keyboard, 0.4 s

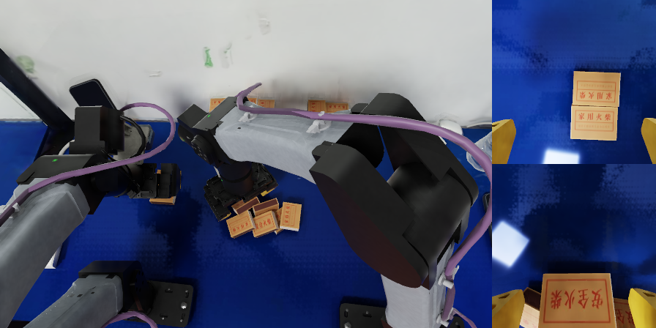R -46 590 221, 3 100 -7, 86 1 51, 74. L -236 551 258, 1 91 41, 100 1 -5, 91. Camera 619, -6 89 46, 100 7 0

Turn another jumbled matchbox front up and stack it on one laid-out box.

R> d1 f1 s1 x21 L> a24 r24 w32 i2 q1
